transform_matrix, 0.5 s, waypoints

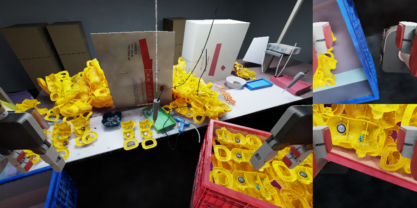R 338 -423 229, 0 0 -100, 0 -100 0, 106. L 341 436 206, 0 3 -100, 0 -100 -3, 105. Base. Head 0 37. Camera 72 0 713, 80 0 -60, 0 -100 -1
right matrix: 1.000 0.000 0.003 0.338 0.000 -1.000 0.004 -0.423 0.003 -0.004 -1.000 0.229; gripper: 0.106
left matrix: 1.000 0.001 -0.001 0.341 0.001 -1.000 0.028 0.436 -0.001 -0.028 -1.000 0.206; gripper: 0.105
base: 0.000 0.000 0.000
head: 0.000 0.653

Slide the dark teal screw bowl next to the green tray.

right matrix: 1.000 0.001 0.003 0.338 0.001 -1.000 0.003 -0.423 0.003 -0.003 -1.000 0.229
left matrix: 1.000 0.001 -0.002 0.341 0.001 -1.000 0.027 0.436 -0.002 -0.027 -1.000 0.206
base: 0.025 0.005 -0.018
